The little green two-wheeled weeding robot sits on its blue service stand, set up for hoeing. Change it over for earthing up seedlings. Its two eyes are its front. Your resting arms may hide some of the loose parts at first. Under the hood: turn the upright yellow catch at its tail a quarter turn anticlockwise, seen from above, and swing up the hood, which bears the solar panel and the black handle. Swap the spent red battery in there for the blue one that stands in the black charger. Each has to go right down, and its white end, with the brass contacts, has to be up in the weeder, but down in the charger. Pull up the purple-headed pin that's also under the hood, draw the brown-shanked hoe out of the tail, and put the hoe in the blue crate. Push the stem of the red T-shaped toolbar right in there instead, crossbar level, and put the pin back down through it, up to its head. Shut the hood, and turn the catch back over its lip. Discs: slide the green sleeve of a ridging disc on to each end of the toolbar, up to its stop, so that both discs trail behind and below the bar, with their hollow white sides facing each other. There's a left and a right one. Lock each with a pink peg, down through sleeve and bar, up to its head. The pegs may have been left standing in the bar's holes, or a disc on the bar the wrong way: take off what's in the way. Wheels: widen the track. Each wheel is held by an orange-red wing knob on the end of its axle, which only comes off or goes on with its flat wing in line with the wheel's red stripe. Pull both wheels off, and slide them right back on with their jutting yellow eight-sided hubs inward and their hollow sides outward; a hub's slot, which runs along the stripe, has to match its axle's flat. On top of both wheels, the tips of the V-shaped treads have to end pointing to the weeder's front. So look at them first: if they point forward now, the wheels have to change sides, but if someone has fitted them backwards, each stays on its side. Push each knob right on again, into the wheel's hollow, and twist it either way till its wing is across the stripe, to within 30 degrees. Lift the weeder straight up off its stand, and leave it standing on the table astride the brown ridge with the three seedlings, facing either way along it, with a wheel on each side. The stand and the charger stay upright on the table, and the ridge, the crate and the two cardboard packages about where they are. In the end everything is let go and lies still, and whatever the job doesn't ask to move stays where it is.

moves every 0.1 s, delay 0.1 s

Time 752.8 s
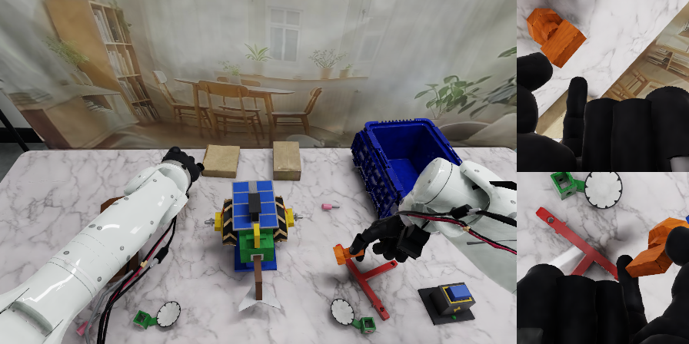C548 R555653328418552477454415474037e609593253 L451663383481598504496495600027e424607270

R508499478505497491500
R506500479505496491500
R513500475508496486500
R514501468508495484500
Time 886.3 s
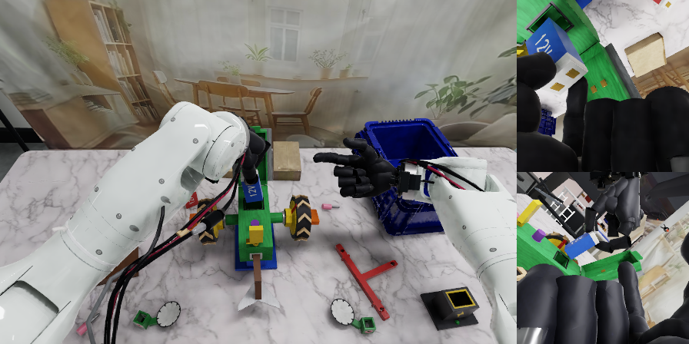C548 R538612361428431508567428485052e586601270 L496624358518596477497524597022e429601277

L499503500
hold
L498501500
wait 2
L500506500501499500500
L501511500
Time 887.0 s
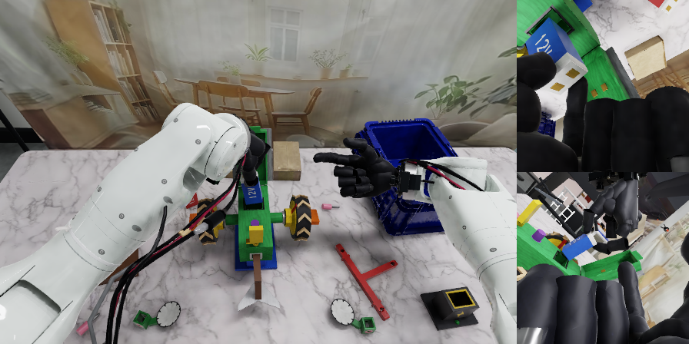C548 R538612361428431508567428485052e586601270 L496625359518596478496523597022e429601277

L501511498
L499507500
L496504503
L494503505
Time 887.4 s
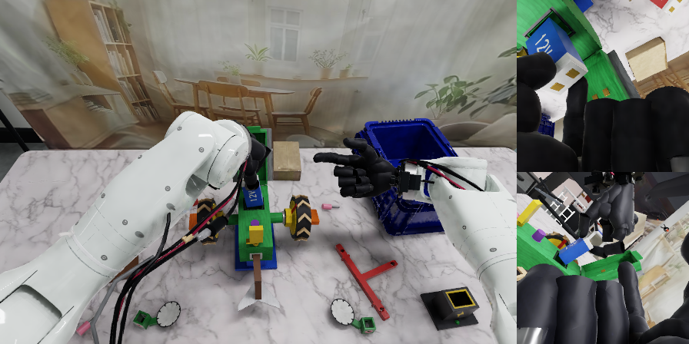C548 R538612361428431508567428485052e586601270 L497628359518596478496523597022e429602276

L498502500507500505500
L502501494514500510500
L507504489516501512500
L509506487515501512500
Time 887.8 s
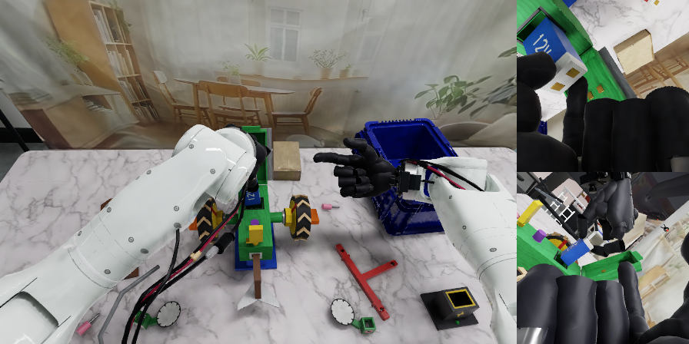C548 R538612361428431508567428485052e586601270 L497628358506600494493507600022e428603275

L507511490508501507500
L504515493
L500517498
L500519499
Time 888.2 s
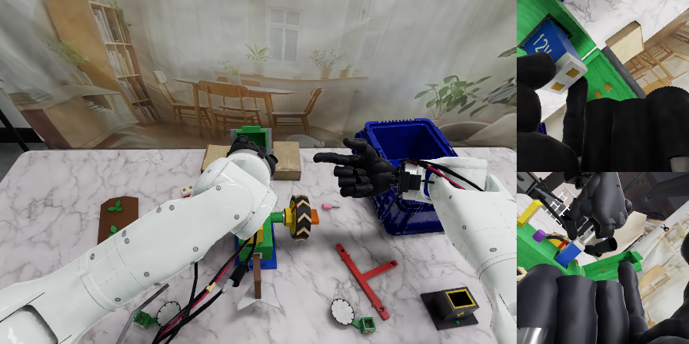C548 R538612361428431508567428485052e586601270 L499632356501600501494499600022e428605273

L500514499
L500511499
L500510499
L500511499
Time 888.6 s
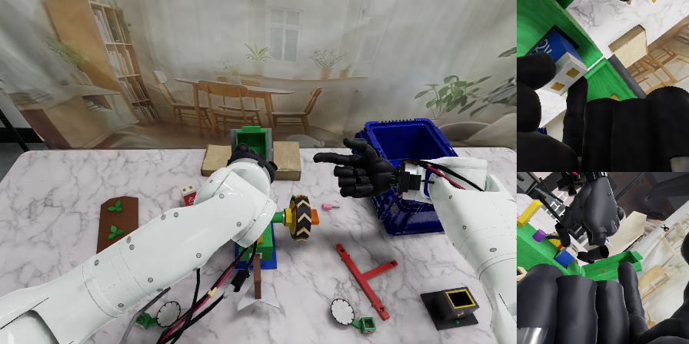C548 R538612361428431508567428485052e586601270 L498636356500600501494499600022e429606272

L500510499
L500507499
L500507499
L500508499
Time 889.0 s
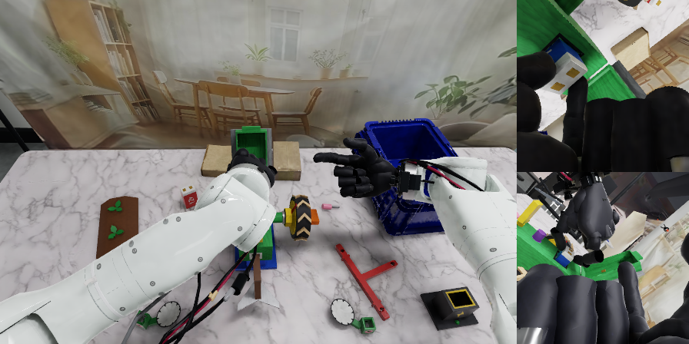C548 R538612361428431508567428485052e586601270 L498639356500600501494499600022e429607271

L500508499
L500505499
L500503499
L500502499
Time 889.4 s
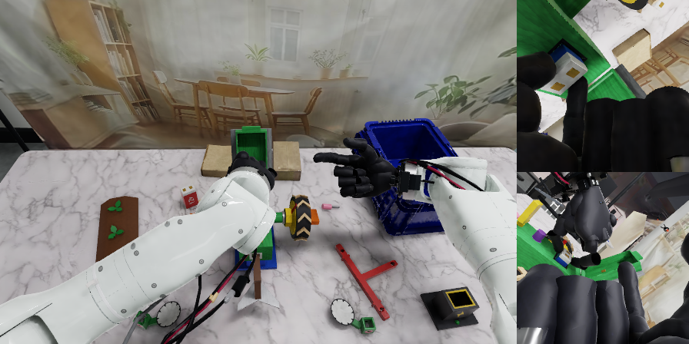C548 R538612361428431508567428485052e586601270 L498641356500600501494499600022e429607271

L500502499
L500502499
L500502499
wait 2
L500501499500500500524
L500501499500500500524
L500500500500500500512
hold
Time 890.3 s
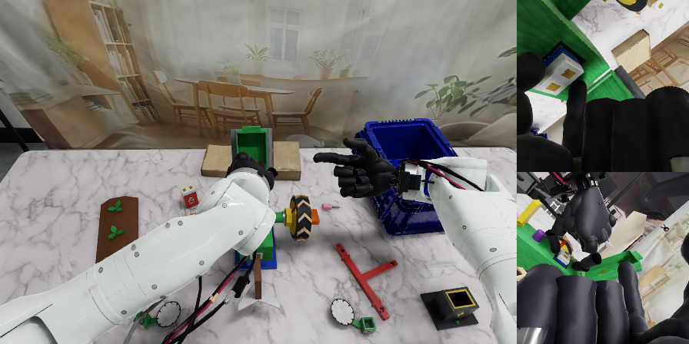C548 R538612361428431508567428485052e586601270 L498641356500600501493499600036e429607271

hold
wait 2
L503491499
L506481499
L497474504502500496500
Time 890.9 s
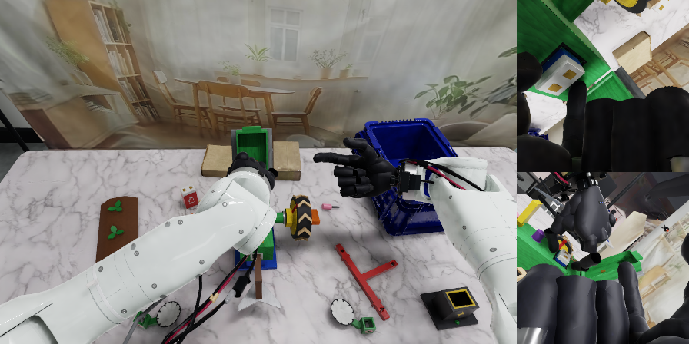C548 R538612361428431508567428485052e586601270 L499639354500600499494501600039e428607270

L486472509503501492500
L471478513503499490500
L465483513502499489500
L472489510502499492500
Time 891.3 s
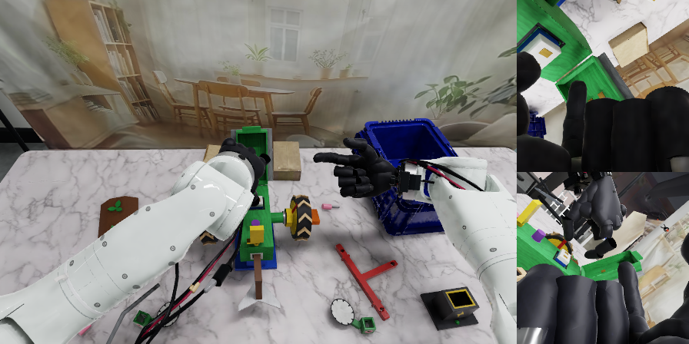C548 R538612361428431508567428485052e586601270 L492631357514599501495500600039e422606268

L470492512502496492500
L468495513501495489500
L472496511501495493500
L474500511499493494500
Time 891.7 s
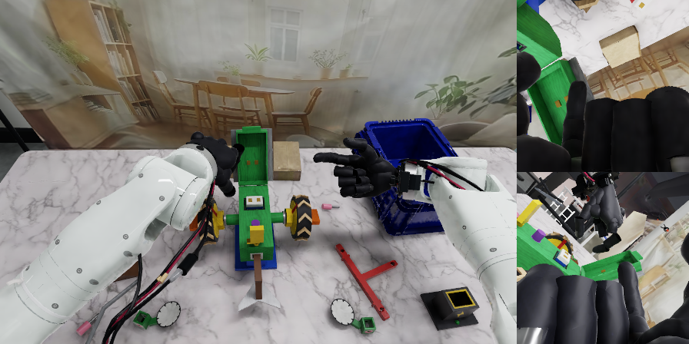C548 R538612361428431508567428485052e586601270 L481630361525597502490500599039e415607263

L473503514498491492500
L467508518498487493500
L469511517497485493500
L473513516496485494500
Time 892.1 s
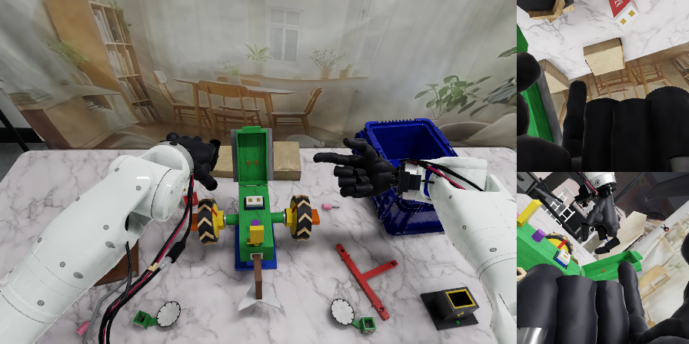C548 R538612361428431508567428485052e586601270 L471634366535594503475507597039e414608261

L474514517496485495500
L477515517497486497500
L478516518497487498500
L480518519498490501500
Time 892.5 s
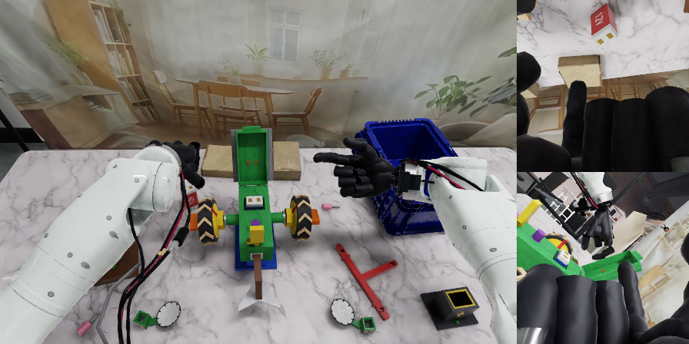C548 R538612361428431508567428485052e586601270 L462641371539592504458514589039e418609262

L481519520500492504500
L486521519501495507500
L491520516501498509500
L493516514501499508500
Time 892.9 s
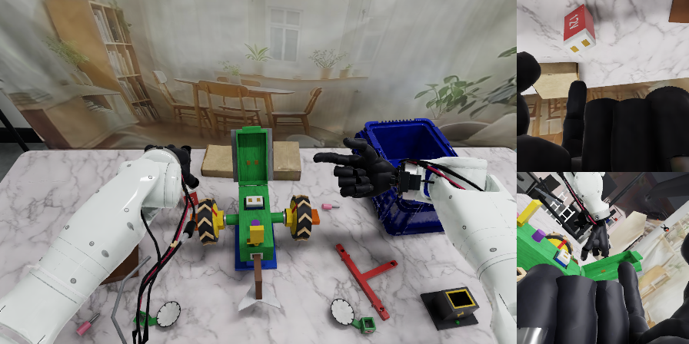C548 R538612361428431508567428485052e586601270 L456651378531595506450511586039e422608266

L495512512502500507500
L496509510502501507500
L497508508501501506500
L497505508502501505500
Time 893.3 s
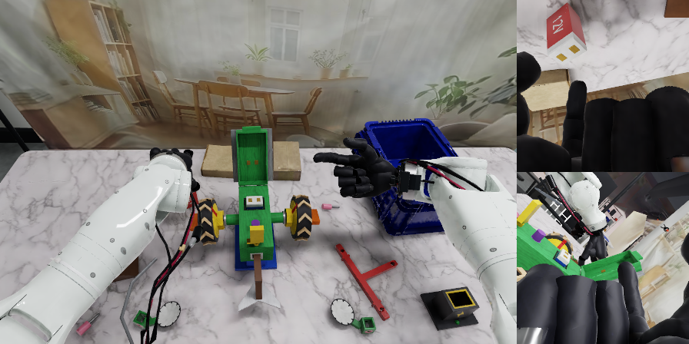C548 R538612361428431508567428485052e586601270 L455656381522597507450506586039e425608268

L498503507502501504500
L498503506501500503500
L498502506501500503500
L497502507502500504500
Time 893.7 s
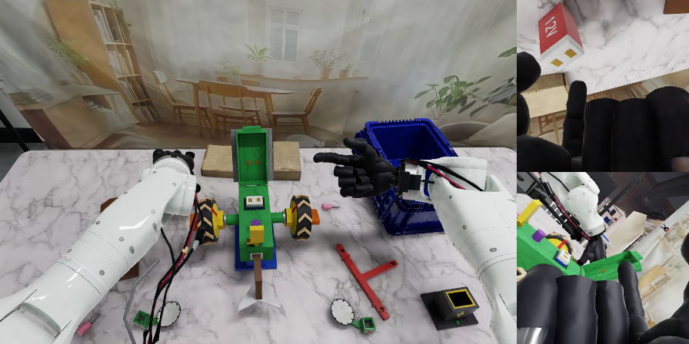C548 R538612361428431508567428485052e586601270 L454659382518598507450503587039e427607270

L498501506502500503500
L499499504
L499496503
L498495503
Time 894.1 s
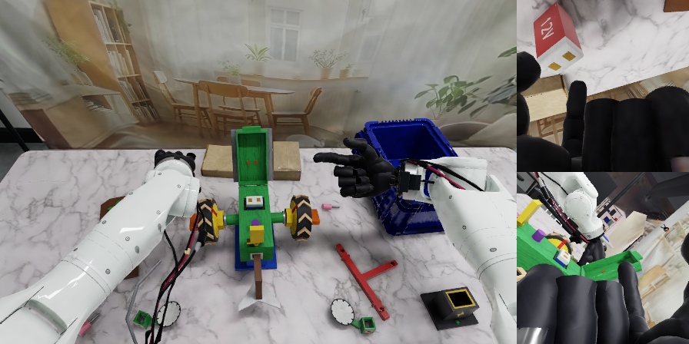C548 R538612361428431508567428485052e586601270 L454660383516598508451501587039e428607270

L498496503
L499497502
L499498502
L499499501
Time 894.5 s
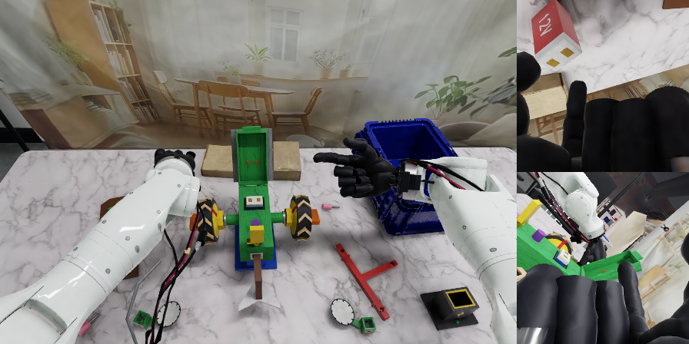C548 R538612361428431508567428485052e586601270 L454659384515598508451500587039e428607271

hold
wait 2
L499510500
L498520500
L499525498
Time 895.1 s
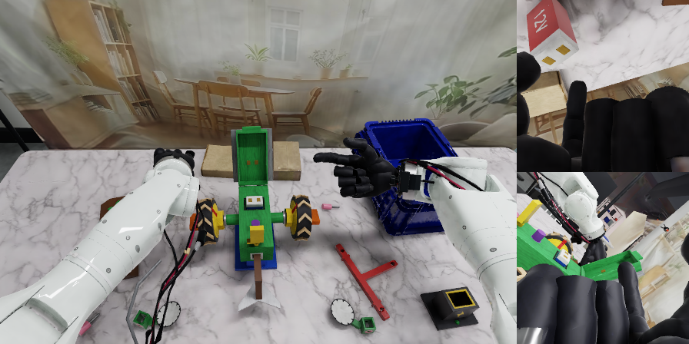C548 R538612361428431508567428485052e586601270 L453662385515598510451499587039e429607271

L500523497
L501513498500500500483
L501506498500500500483
L501502499500500499492
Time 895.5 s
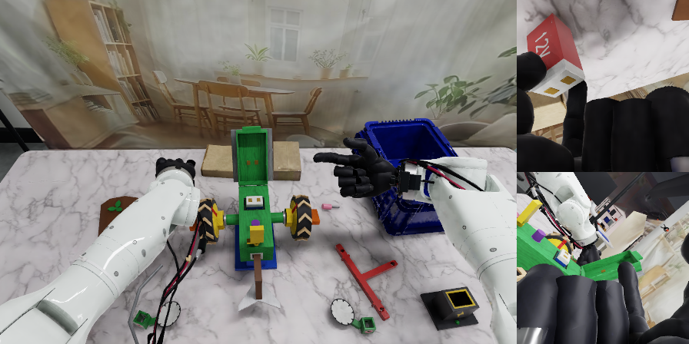C548 R538612361428431508567428485052e586601270 L453667384515598510451499587025e431608270

hold
L501502499
hold
L501501499500500500489
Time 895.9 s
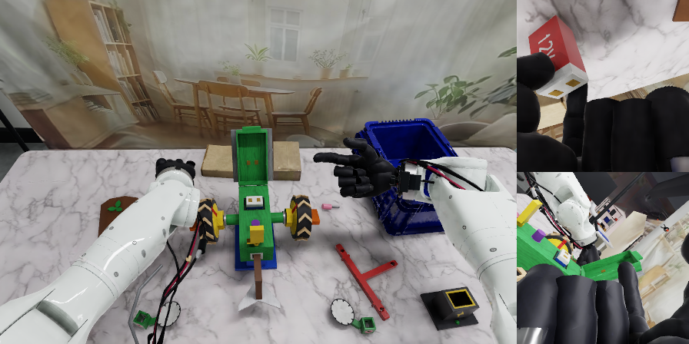C548 R538612361428431508567428485052e586601270 L453668384515598510450499587025e431608270

L500500500500500500489
L500500500500500500494
L500500500500500500494
L500500500500500500494
